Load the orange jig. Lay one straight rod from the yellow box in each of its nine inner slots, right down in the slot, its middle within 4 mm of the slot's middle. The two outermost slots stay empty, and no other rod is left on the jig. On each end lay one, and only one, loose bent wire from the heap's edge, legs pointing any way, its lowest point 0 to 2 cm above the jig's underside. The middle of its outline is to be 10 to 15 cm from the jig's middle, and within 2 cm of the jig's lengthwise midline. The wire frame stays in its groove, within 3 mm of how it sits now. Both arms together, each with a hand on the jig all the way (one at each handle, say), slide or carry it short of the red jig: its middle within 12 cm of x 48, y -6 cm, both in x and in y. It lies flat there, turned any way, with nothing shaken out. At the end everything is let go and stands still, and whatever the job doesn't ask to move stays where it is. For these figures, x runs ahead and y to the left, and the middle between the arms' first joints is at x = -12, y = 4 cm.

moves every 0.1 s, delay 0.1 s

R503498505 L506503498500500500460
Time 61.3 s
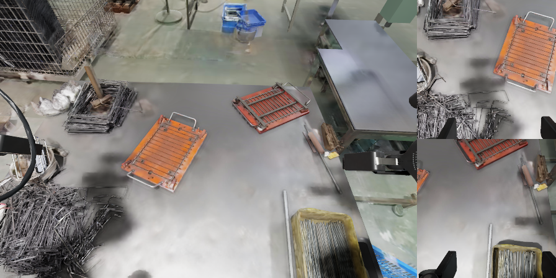C553 R574587300503588548600500495088 L403590311503589546600499495087

R506497510500501500500 L513505497499500500460
R514492523500503500500 L530511493498500500460
R520489532500505500500 L543515492497500500460
R529483547500507500500 L560522487496501501468
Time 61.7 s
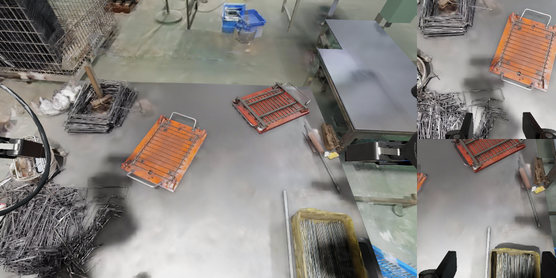C553 R578584307504588547600500492088 L413594309503590544600499495045

R534481555500508500500 L568524485495501501478
R537479562500508500500 L574527484495501501494
R537480562500508500500 L574527485495500500500
R532482553500507500500 L574528485495500501500
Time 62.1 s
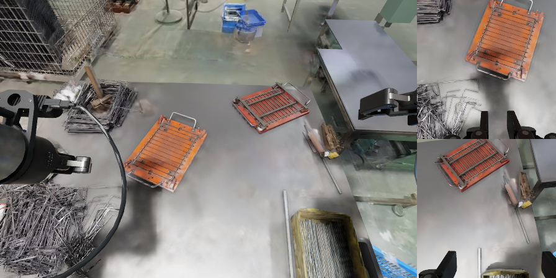C553 R588578325508588547599500483088 L435601305503592539600499494023

R528485545500507500500 L574528484495500501500
R519489529500505500500 L575528483495501501500
R513492521500503500500 L576528483495501500500
R506497508 L576528484494501500500
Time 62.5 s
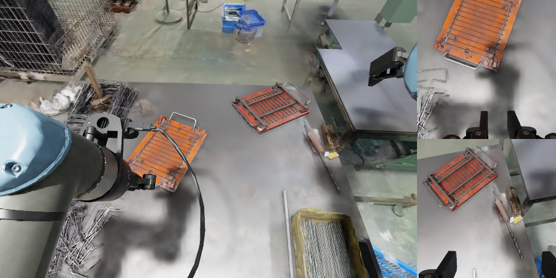C553 R598573341512588546597500476088 L466613299503595532600500493024

R503499504 L574527486495500501500
L574527485495500501500
L575526484495500501500
L575526484495501500500
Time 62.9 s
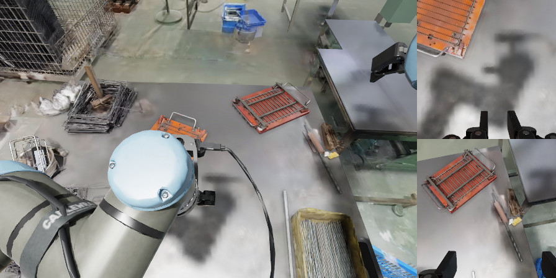C553 R598572342512588546597500475088 L493623294502597526600500493024

L575526485495501500500
L575526485495501501500
L576526485495500501500
L575527484495500501500
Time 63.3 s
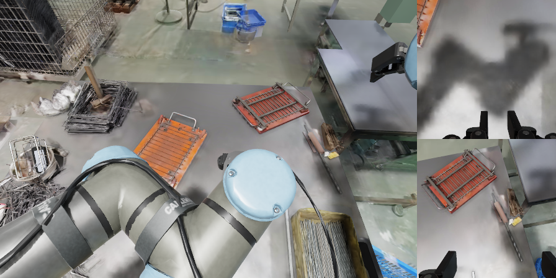C553 R598572342512588546597500475088 L517631290502598520600500492024

L575528483495500500500
L576527484495501500500
L576526484495501500500
L576527484495501501500
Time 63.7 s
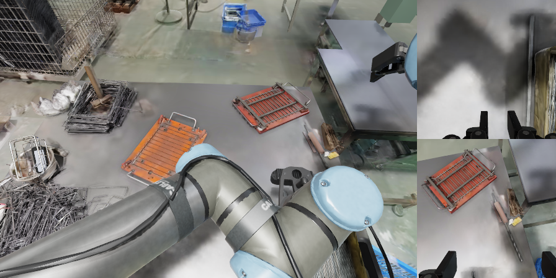C553 R598572342512588546597500475088 L548642284501599513600500491024

L575527484495500501500
L575528483495500501500
L574528483495500500500
L566533485495501500500
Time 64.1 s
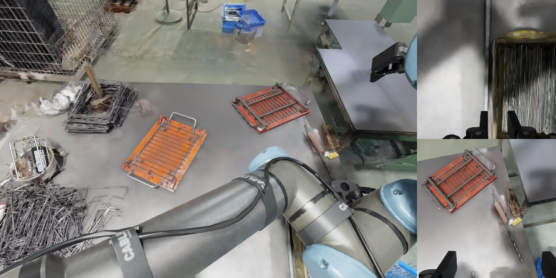C553 R598572342512588546597500475088 L572651280501600508600500491024

L558537488496501501500
L535549493
L520558495
L505556498
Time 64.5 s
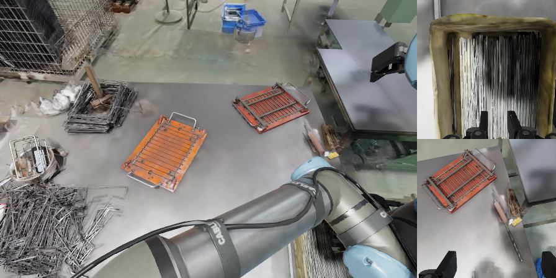C553 R598572342512588546597500475088 L590665276500600504599500490024

L502548498
L500531499
L499522499
L500509500
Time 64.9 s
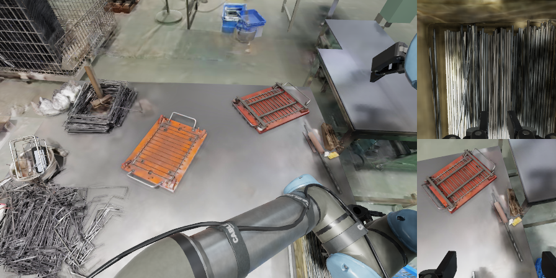C553 R598572342512588546597500475088 L591681276500600504599500490024

L499505500
L500502500
hold
hold
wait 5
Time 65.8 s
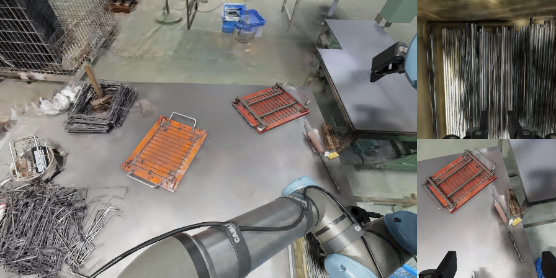C553 R598572342512588546597500475088 L591683276500600504599500490024

L498504503
L496508505
L492513508
L491516509499500501500
L493514507
L497510504
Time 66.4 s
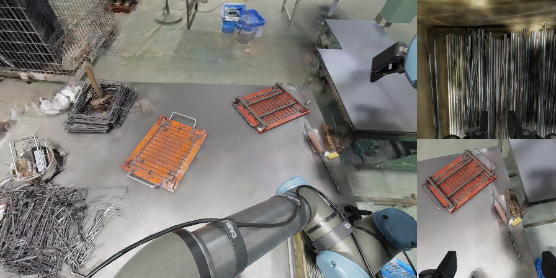C553 R598572342512588546597500475088 L589688279500600503599501490024

L499505501
L499504500
L499502500
L499503500
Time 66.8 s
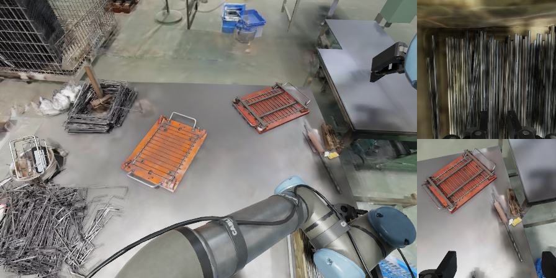C553 R598572342512588546597500475088 L589689279500600503599501490024

hold
hold
hold
hold
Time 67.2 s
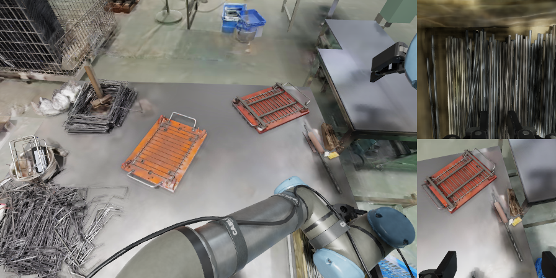C553 R598572342512588546597500475088 L588689279499600503599501490024

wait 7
L500499500
L501499500
L503499499
L506499499
L508499499
L509499499
L508499498
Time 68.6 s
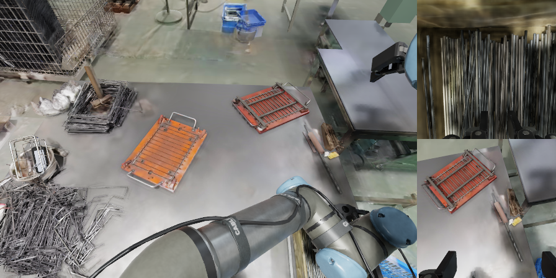C553 R598572342512588546597500475088 L590689279499600503599501490024

L505498497500500499507
L503498496500500499507
L501498491500500498507
L501497487500500497500
